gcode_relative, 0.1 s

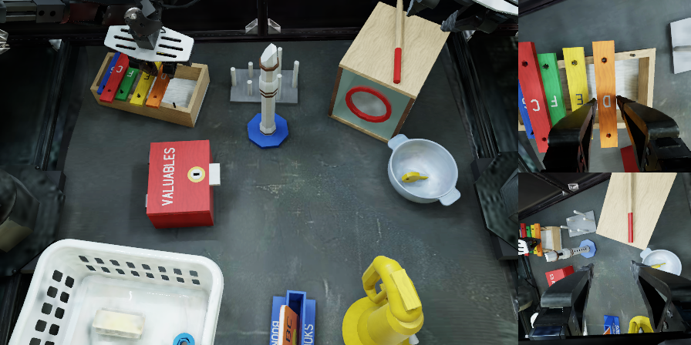R 148 -211 332, 43 24 -87, -19 -92 -35, 45. L 271 196 80, 24 -6 -97, -25 -97 0, 24. Camera -296 21 770, 45 -1 -89, -2 -100 -1

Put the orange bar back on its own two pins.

T2 G91 G1 X0.1 Y-0.1 Z-2.7 A0.0 B0.0 C0.0 S0.0
